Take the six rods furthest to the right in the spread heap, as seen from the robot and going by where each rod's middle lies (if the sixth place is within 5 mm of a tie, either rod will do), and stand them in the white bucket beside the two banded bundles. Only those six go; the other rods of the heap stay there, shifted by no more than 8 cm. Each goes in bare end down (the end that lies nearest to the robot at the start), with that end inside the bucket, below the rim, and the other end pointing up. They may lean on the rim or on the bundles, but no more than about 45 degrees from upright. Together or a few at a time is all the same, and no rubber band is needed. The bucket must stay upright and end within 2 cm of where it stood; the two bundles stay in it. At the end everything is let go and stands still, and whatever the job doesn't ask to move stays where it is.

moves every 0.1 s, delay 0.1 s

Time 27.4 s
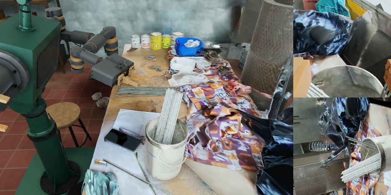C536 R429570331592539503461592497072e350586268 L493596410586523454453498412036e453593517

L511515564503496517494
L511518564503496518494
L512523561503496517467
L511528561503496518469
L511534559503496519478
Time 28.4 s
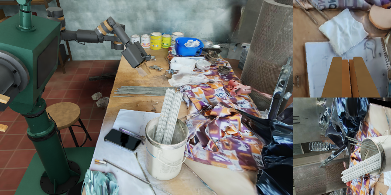C536 R429570331592539503461592497072e350586268 L503625473556578471472485405000e458603562

L509539556504495519500
L510538555504495518500
L510538555503495518500
L509537553503496518500
L508539554504496518500
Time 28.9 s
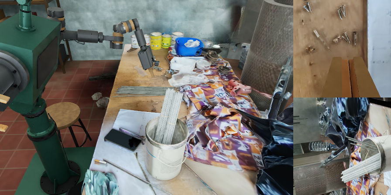C536 R429570331592539503461592497072e350586268 L508646502527594481485484402000e454609577

L508539554504495518500
L507544543503496515500
L506547531502497510500
L502547517502498507500
L500546506501499504500
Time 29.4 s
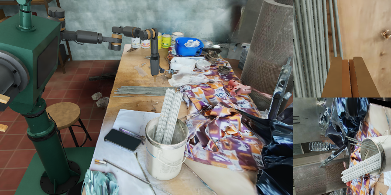C536 R429570331592539503461592497072e350586268 L512667524504599487495487401000e451613581

L499541499
L499538497
L499527497
L498517498
L499508499
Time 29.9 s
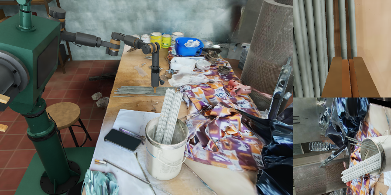C536 R429570331592539503461592497072e350586268 L512687524500599487496487401000e449621578

L500503500
hold
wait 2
L500500503
L500501506
L500505502
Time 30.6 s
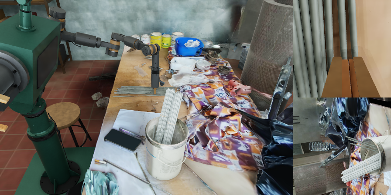C536 R429570331592539503461592497072e350586268 L512689524500599487496487401000e449622577

L500508498
L500507498
L500505499
L499504499
L499502498
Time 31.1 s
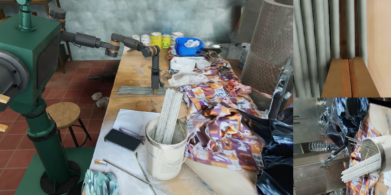C536 R429570331592539503461592497072e350586268 L512691524500599487496487401000e448623577

L500501494
L499500490
L499500489
L499500489
L500500493
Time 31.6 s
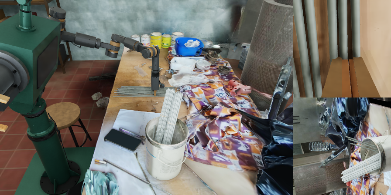C536 R429570331592539503461592497072e350586268 L512691521501599488495488401000e449622575

L500494497
L500488500
L500488502504499500500
L501489503507499499500
L501492503508500499522
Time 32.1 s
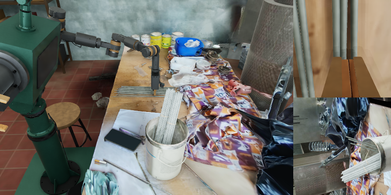C536 R429570331592539503461592497072e350586268 L512688520500600491496491400000e450621573

L500495504508500500522
L500500501504500500516
L501502499501500500505
L500502499
L500502499
